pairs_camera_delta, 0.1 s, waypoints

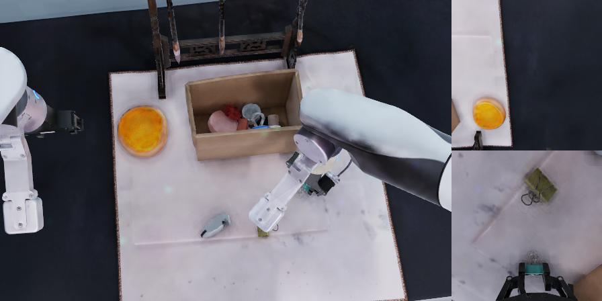R 146 59 1020, 0 35 94, -74 -63 24, 24. L -263 -33 867, -1 13 99, -100 9 -3, 44. Camera 999, 0 -35 -94

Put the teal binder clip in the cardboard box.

R: position x=-4 y=-27 z=-56 rotation rx=+1.4 ry=-4.8 rz=-4.3 grip=-24 | L: position x=+0 y=+0 z=+0 grip=-1
